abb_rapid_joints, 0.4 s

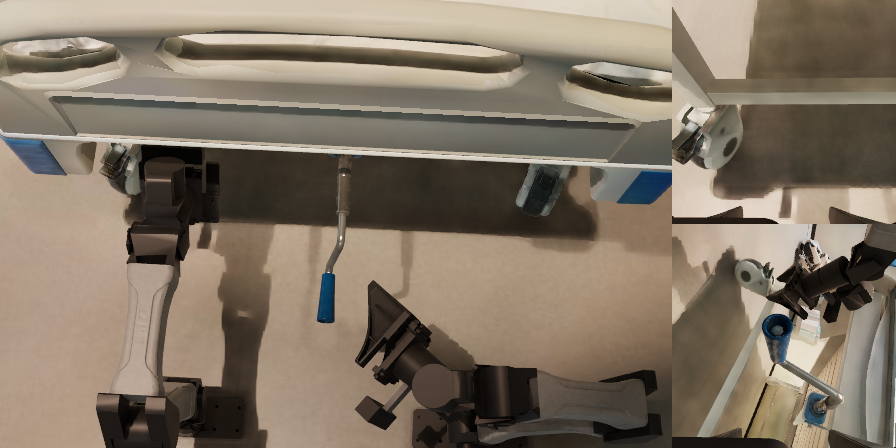R joints 93 37 59 -42 44 -89, 142 -75 367, 66 71 -24, -1 32 95, 74. L joints 0 71 71 -42 -1 1, 333 252 227, 74 2 -67, 0 -100 -2, 74. Camera -201 -25 1618, 34 2 -94, 5 -100 0
T_ROB_R: MoveAbsJ [92.7,36.9,59.4,-41.8,44.0,-89.3], vmax, fine, tool0;
T_ROB_R: g_MoveTo 73.9;
T_ROB_L: MoveAbsJ [-0.2,71.4,71.0,-41.7,-0.9,0.6], vmax, fine, tool0;
T_ROB_L: g_MoveTo 73.7;

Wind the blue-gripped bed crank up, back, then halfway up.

T_ROB_R: MoveAbsJ [92.5,37.1,59.7,-44.3,43.7,-88.9], vmax, fine, tool0;
